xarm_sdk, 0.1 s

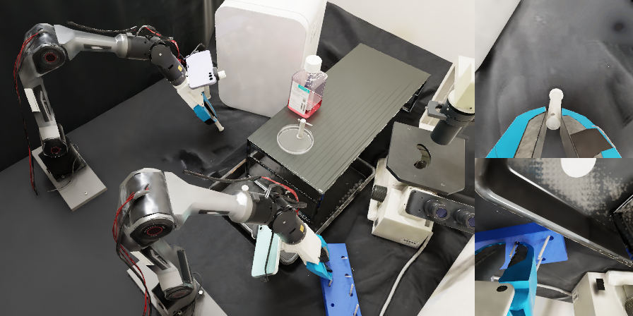R 287 -474 38, 36 -34 -87, 82 55 13, 15. L 422 79 53, 35 -27 -90, -61 -79 0, 12. Camera -108 -562 904, 44 44 -79, 71 -71 0
right.set_servo_cartesian([287.5, -473.8, 37.7, 171.8, 28.5, 119.9])
right.set_gripper_position(92)
left.set_servo_cartesian([421.7, 78.9, 52.8, -179.8, -26.3, -37.5])
left.set_gripper_position(72)

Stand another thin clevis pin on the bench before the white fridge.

right.set_servo_cartesian([288.4, -474.7, 38.7, 171.7, 28.5, 119.8])
right.set_gripper_position(88)
left.set_servo_cartesian([421.6, 79.0, 52.5, -179.9, -26.3, -37.5])
left.set_gripper_position(0)
